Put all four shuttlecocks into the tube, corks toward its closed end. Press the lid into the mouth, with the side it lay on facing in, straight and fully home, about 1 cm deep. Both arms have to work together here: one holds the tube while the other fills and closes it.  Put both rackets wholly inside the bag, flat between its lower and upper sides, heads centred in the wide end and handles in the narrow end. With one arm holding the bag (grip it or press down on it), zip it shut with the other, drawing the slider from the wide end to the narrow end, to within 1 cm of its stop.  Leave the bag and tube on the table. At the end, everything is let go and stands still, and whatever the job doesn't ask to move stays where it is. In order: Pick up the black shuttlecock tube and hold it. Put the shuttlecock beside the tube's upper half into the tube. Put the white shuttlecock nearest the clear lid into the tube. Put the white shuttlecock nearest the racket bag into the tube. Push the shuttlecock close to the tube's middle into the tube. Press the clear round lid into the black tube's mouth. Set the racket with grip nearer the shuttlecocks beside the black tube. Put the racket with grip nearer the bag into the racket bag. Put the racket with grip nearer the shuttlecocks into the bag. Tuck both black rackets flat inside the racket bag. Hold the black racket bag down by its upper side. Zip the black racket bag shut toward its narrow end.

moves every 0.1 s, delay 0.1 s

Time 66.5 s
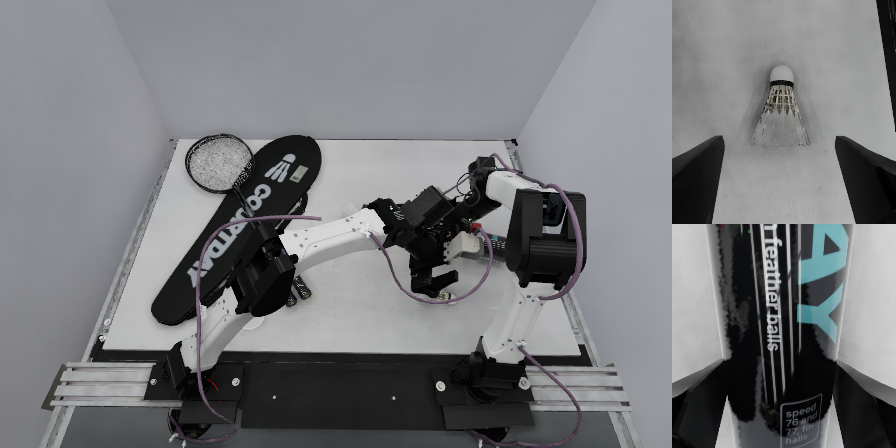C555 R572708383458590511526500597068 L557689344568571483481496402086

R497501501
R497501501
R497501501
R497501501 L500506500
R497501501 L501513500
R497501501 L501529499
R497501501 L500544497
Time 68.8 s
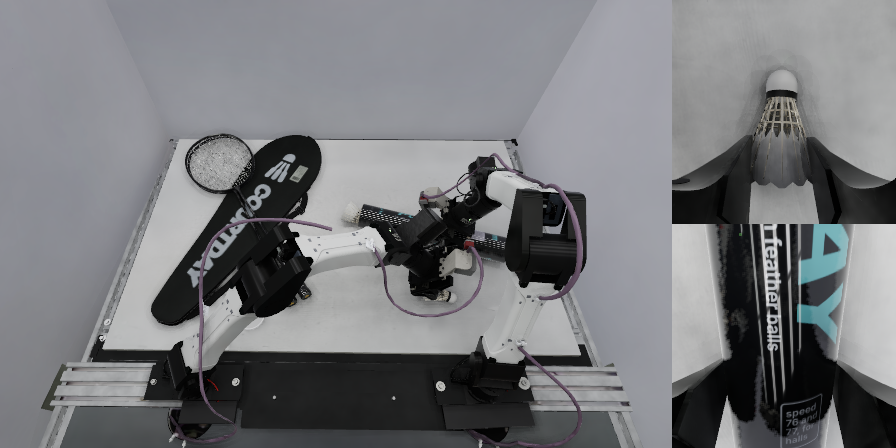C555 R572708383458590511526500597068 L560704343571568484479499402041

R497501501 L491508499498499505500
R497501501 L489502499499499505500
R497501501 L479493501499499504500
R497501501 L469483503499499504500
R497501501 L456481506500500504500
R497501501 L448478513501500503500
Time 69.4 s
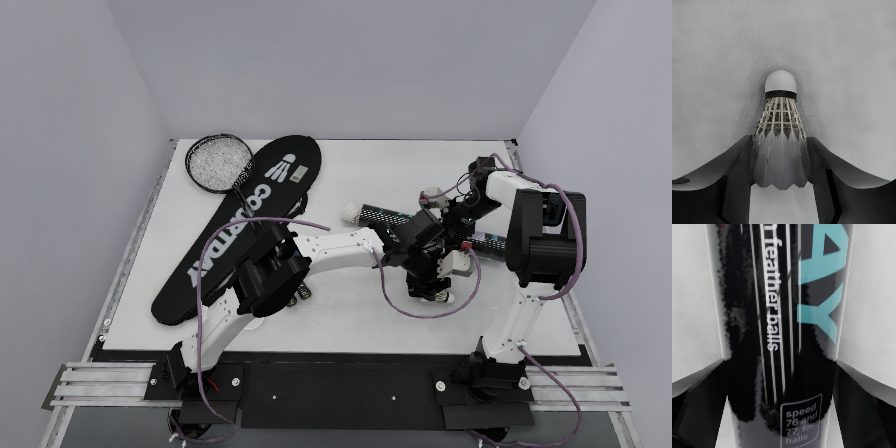C555 R572708383458590511526500597068 L555704342570570483479497402042

R497501501 L447475518502501500500
R497501501 L450472521504502497500
R497501501 L454469520505503495500
R497501501 L457466519506504493500
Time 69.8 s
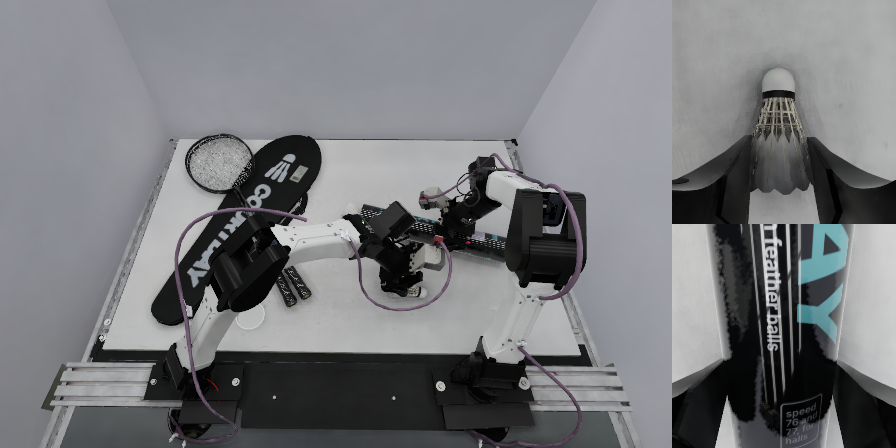C555 R572708383458590511526500597068 L538705347566573483481495402042

R497501501 L472466514506504493500
R497501501 L474464516507505491500
R497501501 L475463519508505490500
R497501501 L468462522508506489500
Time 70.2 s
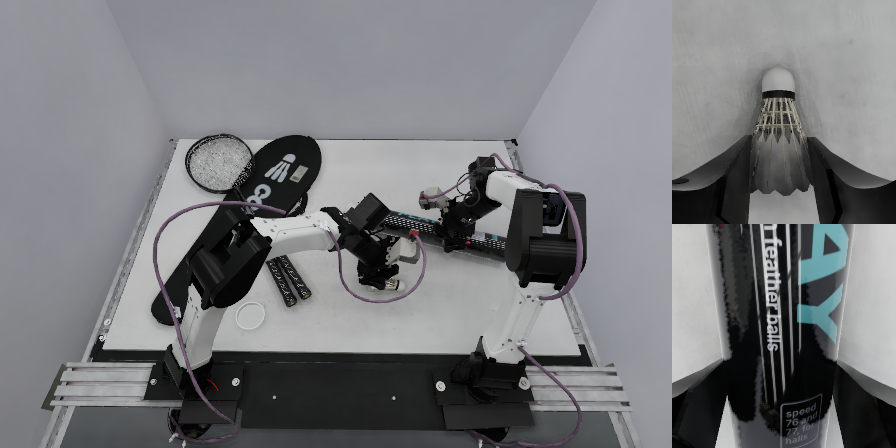C555 R572708383458590511526500597068 L527705351566573483480496402042

R497501501 L477462520507504490500
R497501501 L479462522508505489500
R497501501 L480462522508506489500
R497501501 L473463524508507488500
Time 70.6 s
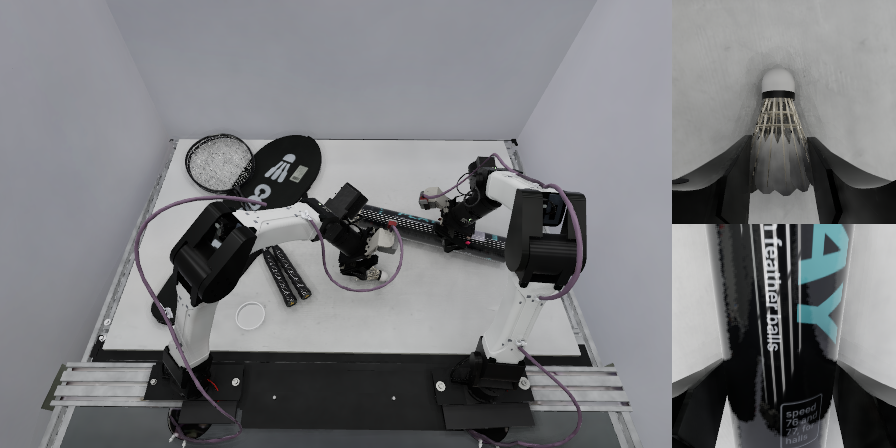C555 R572708383458590511526500597068 L517704357567573484479498402042

R497501501 L479463521508506489500
R497501501 L478463522509506489500
R497501501 L479463521509507489500
R497501501 L474463524509507488500
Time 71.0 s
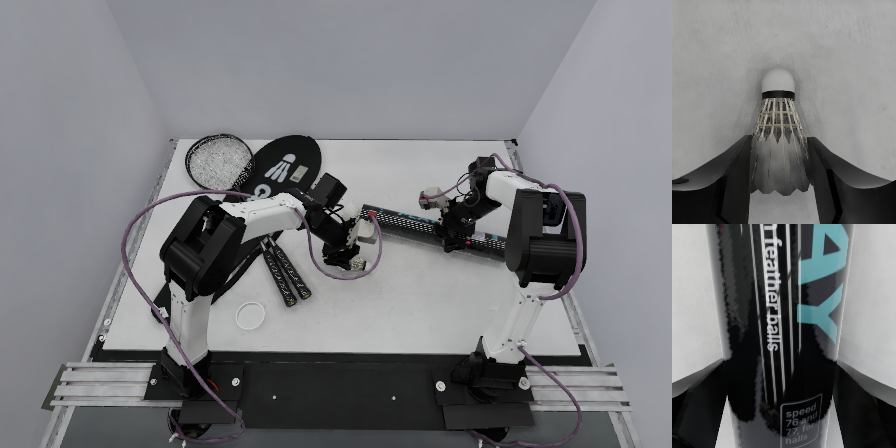C555 R572708383458590511526500597068 L509704364568572485479500402042

R497501501 L480464520508506489500
R497501501 L479464523509506489500
R497501501 L480464522509507489500
R497501501 L476464527510507489500
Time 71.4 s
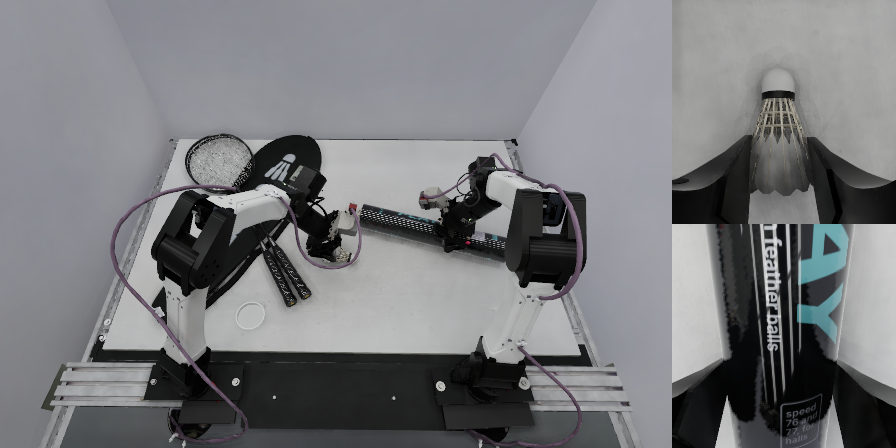C555 R572708383458590511526500597068 L498704370570570484476502403042

R497501501 L483464525509505489500
R497501501 L485468530509505490500
R497501501 L487474531507507490500
R497501501 L485476536507507490500
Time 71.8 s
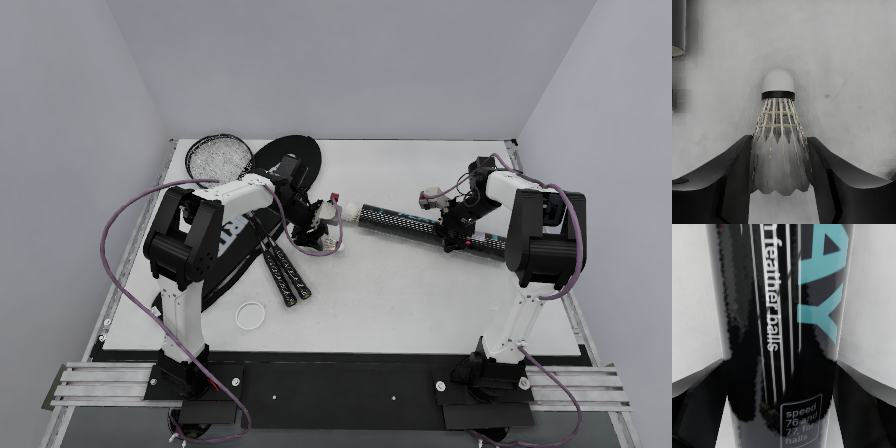C555 R572708383458590511526500597068 L491700378572568486474508404042

R497501501 L483478541507505491500
R497501501 L485477541507505491500
R497501501 L491475542507506491500
R497501501 L494475542507506490500
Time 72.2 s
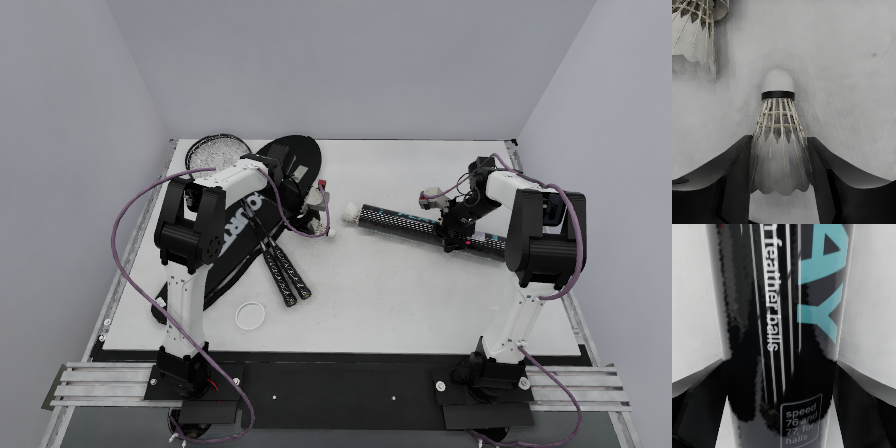C555 R572708383458590511526500597068 L485701390574566487473512404042

R497501501 L494477538506505491500
R497501501 L494478530505504491500
R497501501 L497477521504504492500
R497501501 L503479514504504492500
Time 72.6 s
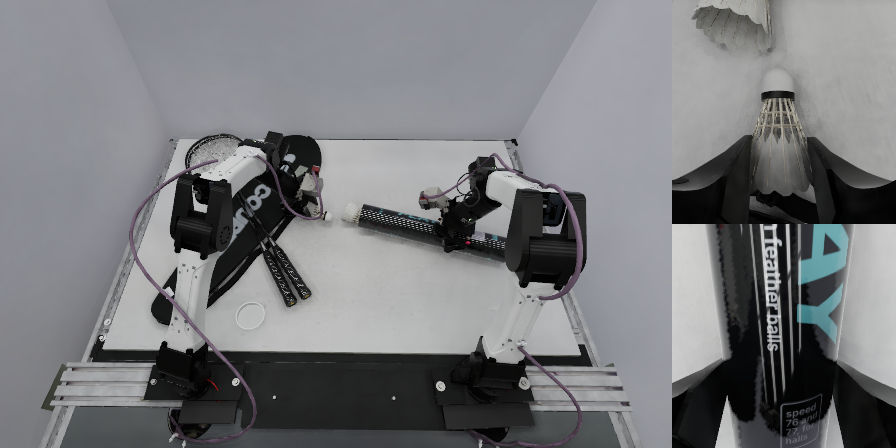C555 R572708383458590511526500597068 L483703403575565487471516406042

R497501501 L508480511504503493500
R497501501 L510482510504502493500
R497501501 L509483511504502494500
R497501501 L510483511504502494500
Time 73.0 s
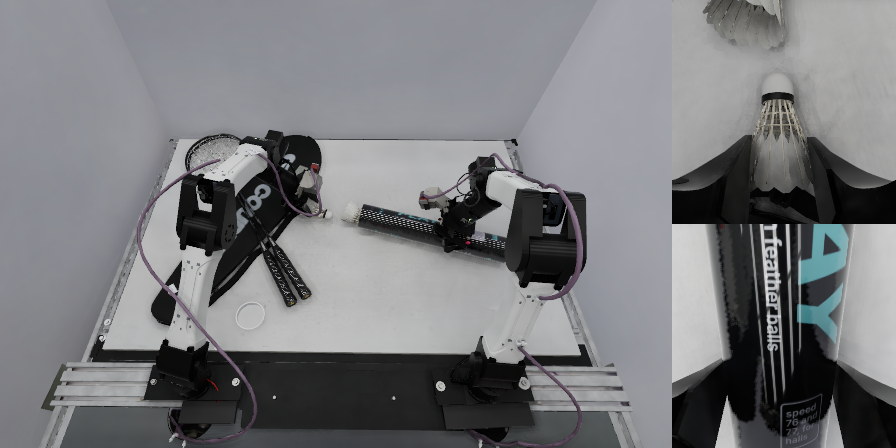C555 R572708383458590511526500597068 L483704406576563486469517406042

R497501501 L510485509504501495500
R497501501 L510487506504501495500
R497501501 L510488505503501496500
R497501501 L510489505503501496500
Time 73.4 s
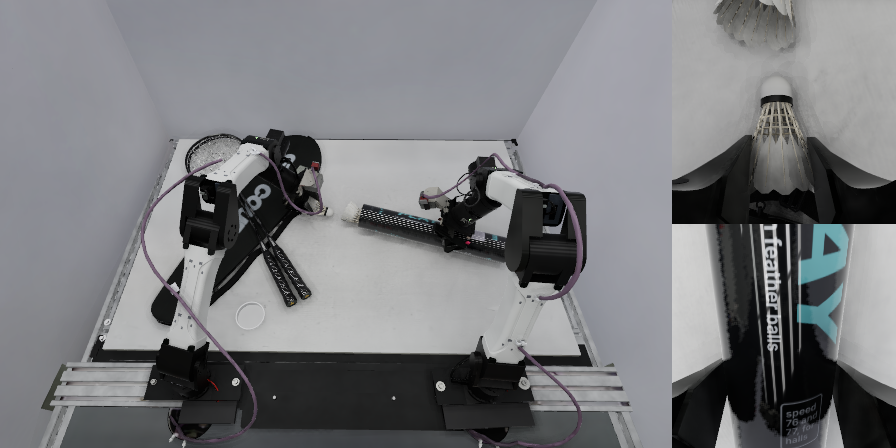C555 R572708383458590511526500597068 L484704408577562487469518406042

R497501501 L509489504503501496500
R497501501 L509488504503501496500
R497501501 L508488504503501496500
R497501501 L508488504503501496500
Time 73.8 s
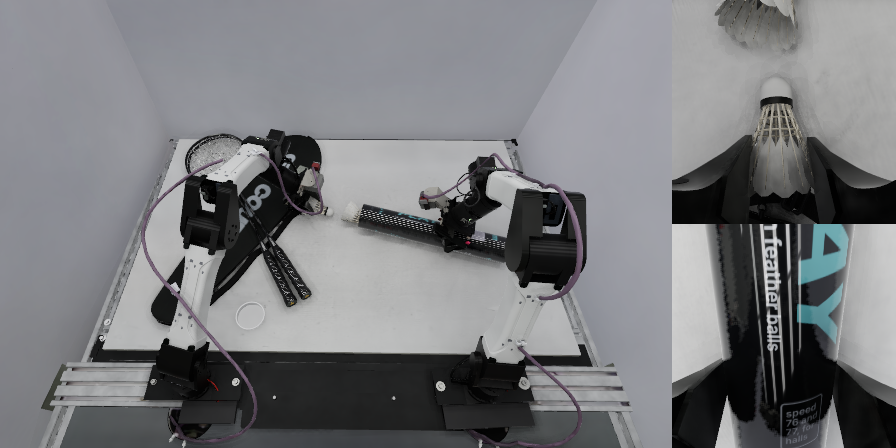C555 R572708383458590511526500597067 L485705408577562487469518407042

R497501501 L508487504503501496500
R497501501 L507488503503501497500
R497501501 L506488503502501497500
R497501501 L504488502502500497500
R497501501 L502489502
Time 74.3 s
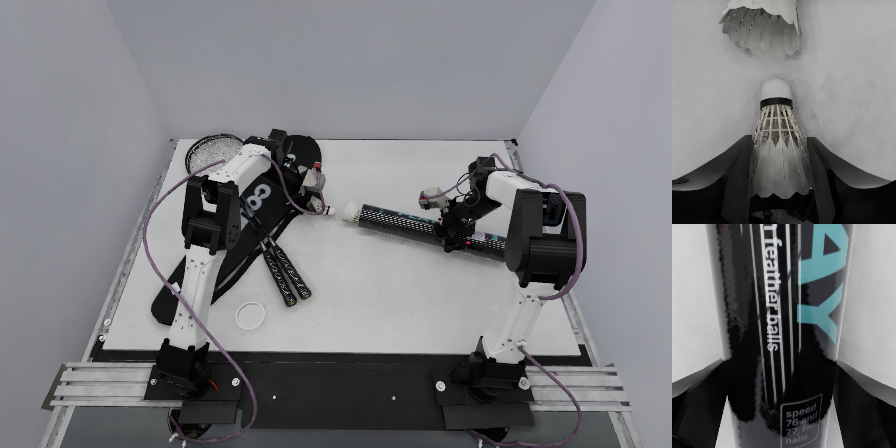C555 R572708383458590511526500597067 L487704409578561487469521407042

R497501501 L500492500
R497501501 L499493499
R497501501 L498494499
R497501501 L498495499
